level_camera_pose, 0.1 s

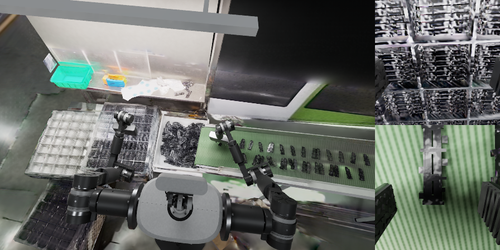R 272 1321 603, 23 96 14, 91 -16 -38, 62. L -382 1283 625, 0 100 -1, 99 0 -13, 80. Camera 1582, 2 87 49, 100 -2 0
R568830401523596514591484462062 L405821406500600499599500487080

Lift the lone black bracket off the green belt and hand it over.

R567831401523596514590484461060
